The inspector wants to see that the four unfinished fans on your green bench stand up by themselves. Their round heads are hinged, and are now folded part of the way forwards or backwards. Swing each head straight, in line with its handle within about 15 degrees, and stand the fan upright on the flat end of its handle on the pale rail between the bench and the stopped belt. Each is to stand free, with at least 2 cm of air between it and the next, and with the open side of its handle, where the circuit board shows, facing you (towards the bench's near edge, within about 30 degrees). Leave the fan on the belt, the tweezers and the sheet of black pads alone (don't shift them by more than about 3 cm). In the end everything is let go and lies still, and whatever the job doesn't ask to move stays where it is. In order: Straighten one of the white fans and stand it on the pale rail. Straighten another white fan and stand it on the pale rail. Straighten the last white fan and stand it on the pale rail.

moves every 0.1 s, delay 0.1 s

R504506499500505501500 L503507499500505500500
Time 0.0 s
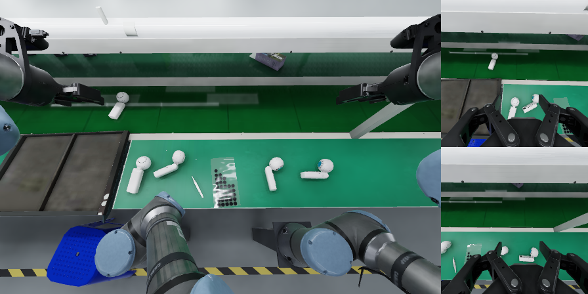C564 R587586328501587549600499500087 L404587329500588548600499501088

R507513497500511502500 L505514498500510500500
R517531494500526503500 L513532496499524499500
R526547491500539505500 L519549494499536499500
R535563489499553505500 L527567492498549498500
R541575488498562505500 L532579490498558498500
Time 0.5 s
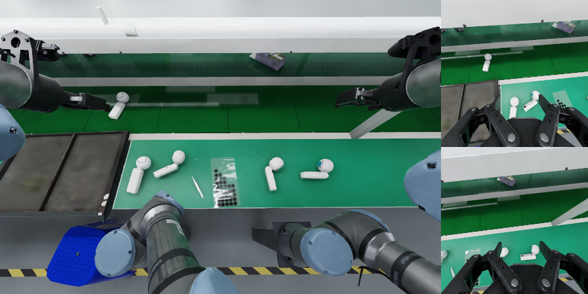C564 R592594327510588547597502477087 L407596328511588545598498480088

R544583487496569503500 L537588490497565497500
R545588488495572502500 L539593490497569497500
R545590489493573499500 L542595492496572496500
R544591490492574497500 L544596493495574495500
R543591492491575495500 L545595495494576495500
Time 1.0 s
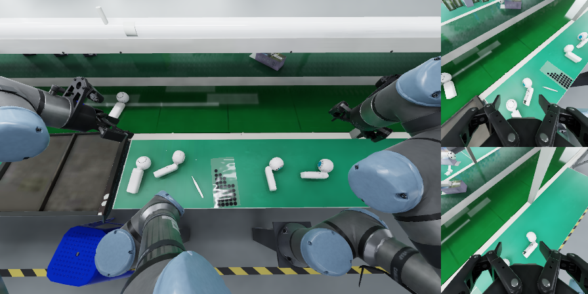C564 R603617324532590529563502422087 L417620326536589527568495426088

R541590493490575493500 L545593497493577494500
R538588495489576492500 L545589501493578494500
R535584497489577490500 L545585504492579493500
R530579499489578488500 L543577509492580493500
R526574500489579487500 L542571513491581492500
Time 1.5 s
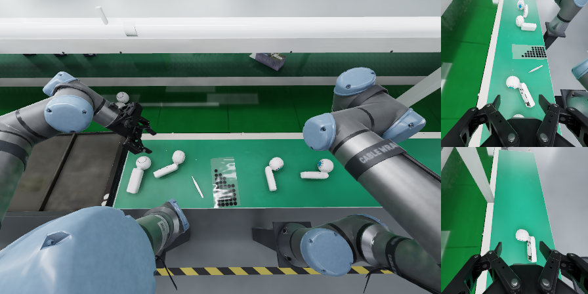C564 R616646322544588482481489402087 L431650326546587480485485402088

R521566500490581484500 L540561517491582491500
R517559500491582483500 L537552520490582490500
R513550500492584481500 L532541522490583488500
R510543500494584479500 L527532522490584487500
R506533499496578479500 L520523519492578486500
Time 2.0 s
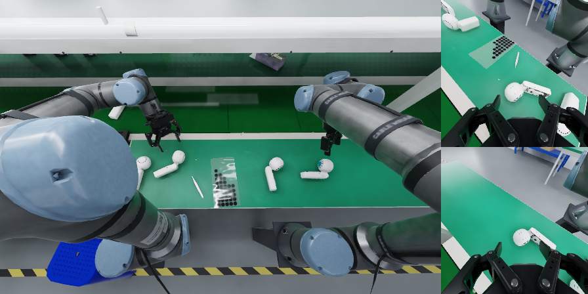C564 R621662323527579446417490445087 L441665330523580445420483442088

R504525499497572480500 L515516515493572486500
R502517499498557484500 L509511510495557487500
R501511499499544487500 L506507506496544490500
R500507499499528492500 L503504504498528493500
R500504500500517495500 L502502502499517496500
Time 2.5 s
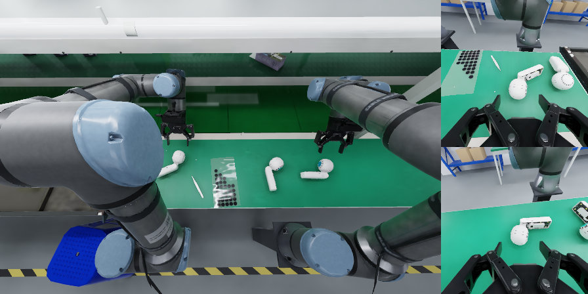C564 R623670322497575434401509514087 L445670334489575435401495511088

R500502500500509497500 L501501502500509498500
R500501500500505499500 L500501501500504499500
hold
hold
hold
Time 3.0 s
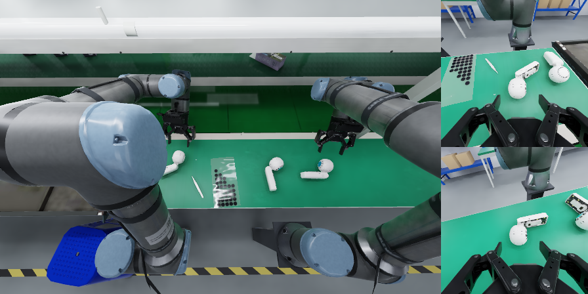C564 R623670322494575435403511521087 L446670334485575436402496518088

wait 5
R500504496 L500504497500501499500
R499508493 L499508494
R498518484500501499500 L497518486499502498500
R498527477 L496527478498502498500
R497531472 L494531474
R497533471 L493533472
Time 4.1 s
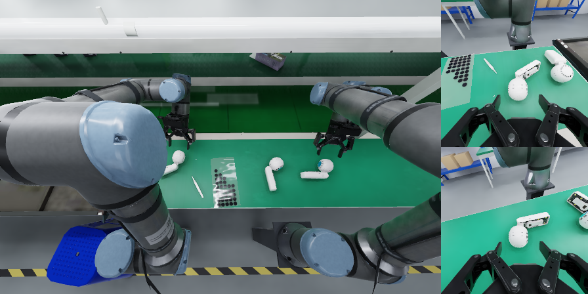C564 R622674319493575434403511522087 L445674332485575435402498520088

R498530473 L494530474
R498526476 L494526477
R499520481500501500460 L496519482500500500460
R499515486500501500460 L497514486500500500460
R500509491500500500460 L498509491500500500460
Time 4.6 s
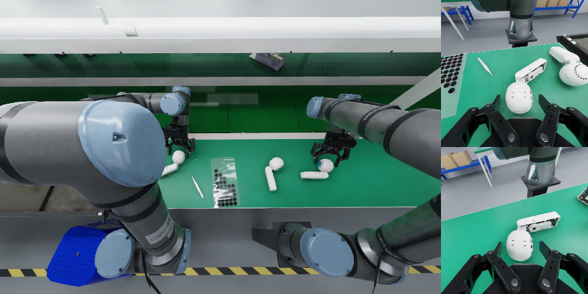C564 R621683312493575434403511523087 L444683325485574435402499521088

R500505494 L498505494
R500503497500500500460 L499502497500500500460
R500502498500500500460 L499501498500500500460
R500501498500500500460 L499500499500500500460
R500501498500500500460 L499500499500500500460
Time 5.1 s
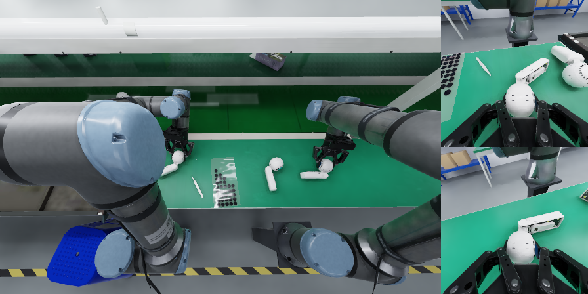C564 R621684310493575435403511523059 L443685323485574435402499521058

R500501498500500500460
R500501498
R500501498
R500501498
R500494498 L499494499
R500487498499500499490 L499487499
R504482501492498492490 L502482498494500491490
R507478505485497484490 L506479499489500482490
R512474511477494474490 L510474500482499469490
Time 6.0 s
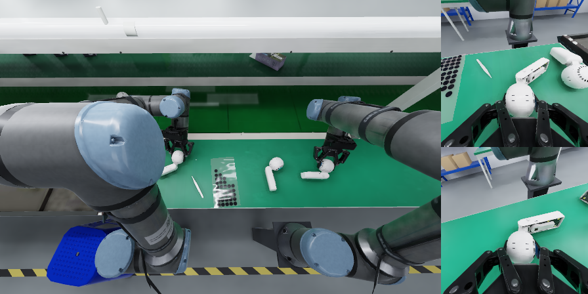C564 R622682310496573432404515523059 L444682323487573433402503521058

R515472515471492466490 L513471500478499460490
R516471520469489461490 L515468503476498451490
R517471525469486457490 L515466505476497446490
R516474531471482455490 L514466511480494442490
R515477536473479454490 L513467515483491440490
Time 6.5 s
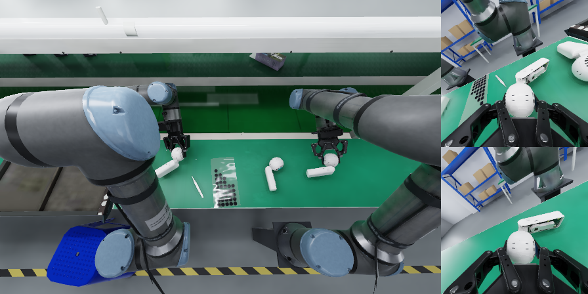C564 R626674314522549416414550506059 L447674323515557419412545516058

R511482544479474454490 L510471524491486439490
R508485551484469455490 L506474531498482440490
R501488557493464460490 L500479539509476445490
R496489560500461465490 L493482546517471451490
R488490560508461473490 L487484548524469462490
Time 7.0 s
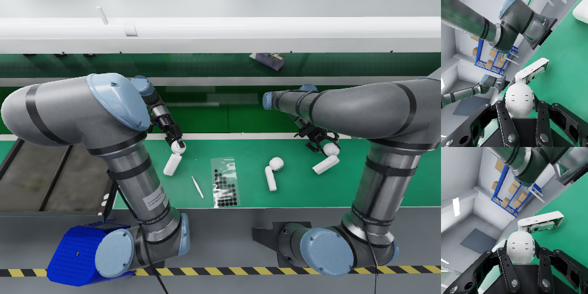C564 R629669327559512420449582474059 L450666330553528420454589501058

R482490558514462480490 L482485549527469471490
R475491555519464488490 L477487547528470482490
R470492551523465493490 L474488545529472489490
R465493548527469500490 L471492542528474497490
R460494544530471505490 L469495540528475503490
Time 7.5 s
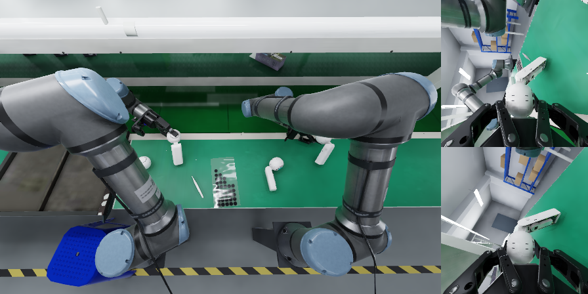C564 R624666344587506450478593472059 L445662344582526449479596516058

R457495539531476510490 L468498536525477509490
R455496535532479514490 L468501533523479514490
R456496529531484519490 L470501528520481518490
R456496525529486522490 L472501525518482521490
R458495520527489525490 L475500521515483523490
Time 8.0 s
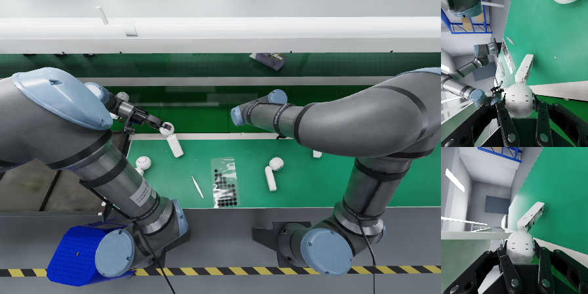C564 R611666355594527478471596497059 L436662354587544478465587534058

R460494517525490526490 L477498518513483525490
R462492513522491528490 L479495516511482526490
R464490511520491529490 L481493514509482526490
R467488509518490530490 L483491512507481527490
R469486508516489531490 L484489510506480527490
